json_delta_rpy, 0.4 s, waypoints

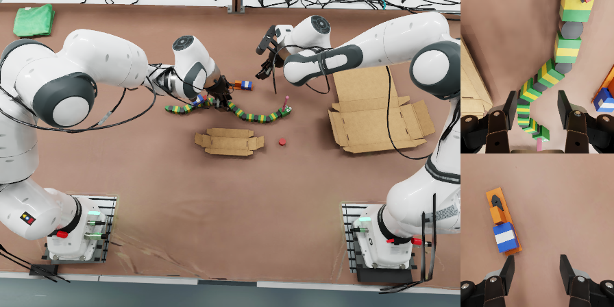R 597 -118 70, 15 44 -89, 90 -43 -6, 56. L 446 10 67, -4 -37 -93, 100 -5 -2, 50. Camera -142 -15 1094, 35 1 -94, 2 -100 -1

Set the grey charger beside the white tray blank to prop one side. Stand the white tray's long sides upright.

{"right": {"position": {"x": 18.5, "y": -86.0, "z": 11.7}, "rotation": {"roll": -2.5, "pitch": 2.4, "yaw": -25.0}}, "left": {"position": {"x": -100.4, "y": 35.0, "z": -11.4}, "rotation": {"roll": -0.2, "pitch": -0.2, "yaw": 0.8}, "grip": 0.56}}
